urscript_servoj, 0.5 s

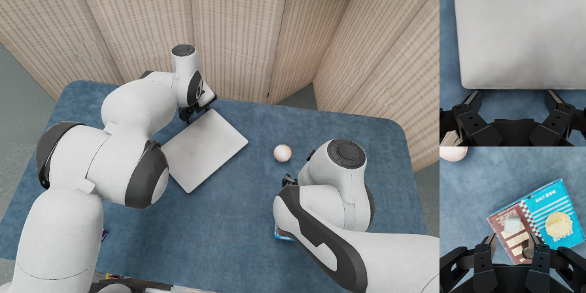R joints 35 -13 -36 -157 -14 146 -7, 388 -239 133, 0 0 -100, -45 -89 0, 44. L joints -16 50 10 -85 -16 132 84, 699 141 15, -3 -6 -100, -79 61 -1, 85. Camera 153 -42 897, 43 7 -90, 17 -99 0
servoj([0.6122, -0.2320, -0.6275, -2.7465, -0.2374, 2.5399, -0.1228]) # right
rq_move(122) # right
servoj([-0.2837, 0.8653, 0.1789, -1.4848, -0.2720, 2.3033, 1.4586]) # left
rq_move(0) # left

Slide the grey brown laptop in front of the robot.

rq_move(121) # right
servoj([-0.3407, 0.8411, 0.1696, -1.5363, -0.2543, 2.3147, 1.4544]) # left
